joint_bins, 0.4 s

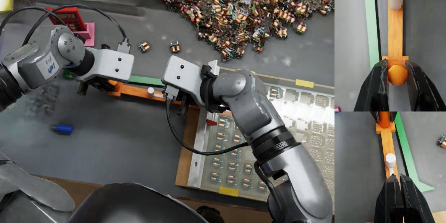R joints -72 -14 62 30 30 23 50, 275 110 66, -15 72 -68, 98 18 -2, 3. L joints -23 82 -27 -10 -23 27 -58, 240 210 52, 12 -42 -90, -96 -29 0, 18. Camera 100 17 724, 20 11 -97, 47 -88 0

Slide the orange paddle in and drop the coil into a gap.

131 135 130 134 125 124 125 10 128 128 128 128 128 128 128 0
